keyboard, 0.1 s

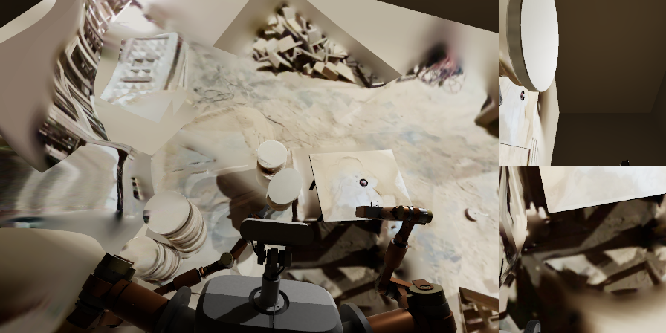R 547 1155 426, 1 95 32, 100 2 -10, 84. L 104 1204 456, 58 -1 81, 0 -100 -1, 83. Camera 1495, 2 87 50, 100 -2 0

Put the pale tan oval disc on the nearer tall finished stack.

esc
